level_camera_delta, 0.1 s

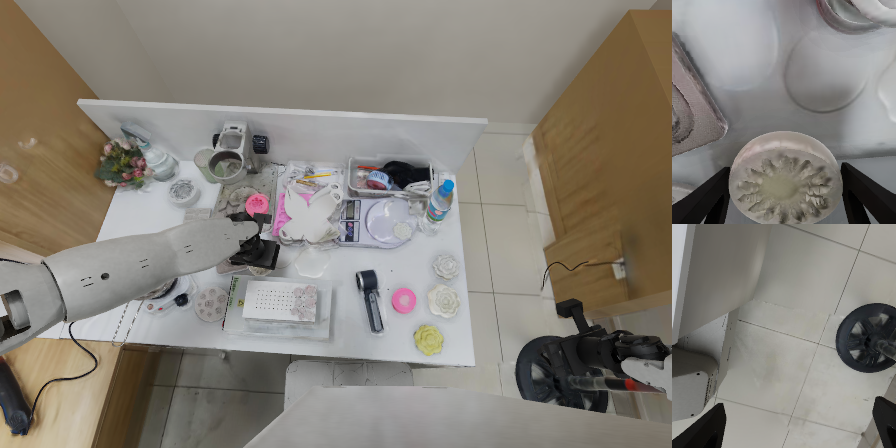R 512 801 41, -4 99 15, 96 -1 28, 89. L -198 860 261, 1 100 -1, 99 -1 -16, 65. Base. Head 0 66. Camera 936, 0 92 40, 100 -1 0

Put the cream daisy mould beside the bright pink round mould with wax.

R500500500500500500501 L499475501500500500460 B500500500 E500500
